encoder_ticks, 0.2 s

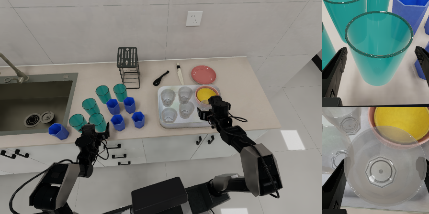R joints -3 83 -49 0 -7 4, 355 -377 123, 82 -14 -56, -18 -98 -1, 84. L joints -21 111 -35 -64 8 0, 443 187 71, 94 -24 -23, -24 -97 0, 94. Camera -3 -3 869, 49 -16 -85, -28 -96 2
2019,2990,1494,2054,1970,2098,84,1813,3310,1648,1316,2136,2043,94

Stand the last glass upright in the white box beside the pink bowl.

2014,3007,1563,1986,1975,2090,43,1818,3353,1652,1273,2137,2043,83
